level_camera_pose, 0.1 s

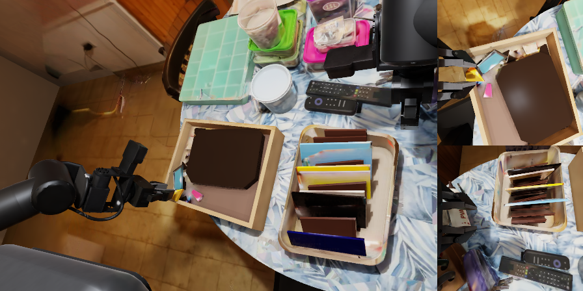R 70 584 257, -6 97 -23, 27 23 93, 32. L -535 614 196, 13 98 18, 81 0 -58, 28. Camera 743, -47 79 39, 86 51 0
R517646314494597477527523593032 L366653299513598518581500442028

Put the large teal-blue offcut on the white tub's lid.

R518645314494597478527523593033 L366654298512598517581500442029
